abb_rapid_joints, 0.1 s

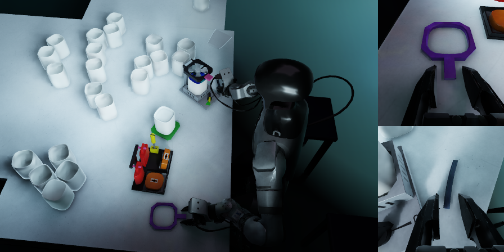R joints -2 -44 16 -8 77 5 -60, 254 -325 12, 54 -54 -65, -71 -71 0, 27. L joints 22 65 -33 -18 -58 -26 44, 199 275 10, 82 28 -50, 32 -95 1, 36. Camera 58 608 1090, 20 -53 -83, -94 -35 0
T_ROB_R: MoveAbsJ [-1.6,-43.9,16.0,-8.1,77.1,5.0,-59.7], vmax, fine, tool0;
T_ROB_R: g_MoveTo 26.7;
T_ROB_L: MoveAbsJ [22.5,64.8,-33.0,-17.6,-58.1,-25.6,44.1], vmax, fine, tool0;
T_ROB_L: g_MoveTo 36.4;

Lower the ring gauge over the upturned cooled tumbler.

T_ROB_R: MoveAbsJ [-2.0,-43.7,16.3,-6.4,76.5,4.7,-58.4], vmax, fine, tool0;
T_ROB_R: g_MoveTo 22.2;
T_ROB_L: MoveAbsJ [22.4,64.8,-33.0,-17.5,-58.1,-25.5,44.1], vmax, fine, tool0;
T_ROB_L: g_MoveTo 32.8;
